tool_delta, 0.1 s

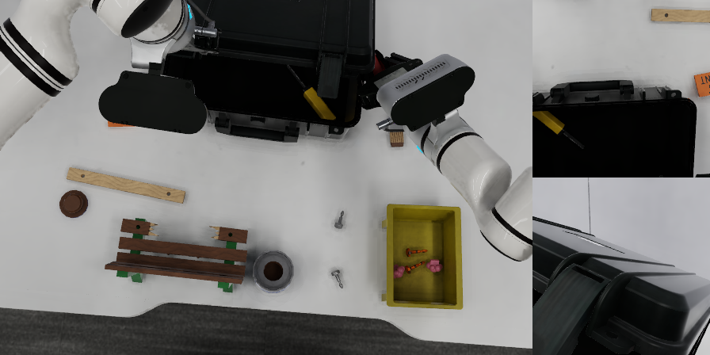R 141 837 355, -33 58 74, 88 -9 46, 18. L -93 739 339, 4 96 29, -99 0 13, 32. Camera 975, 0 97 23, 100 0 0

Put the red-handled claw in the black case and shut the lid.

R503466507510508499482 L500500500500500500468
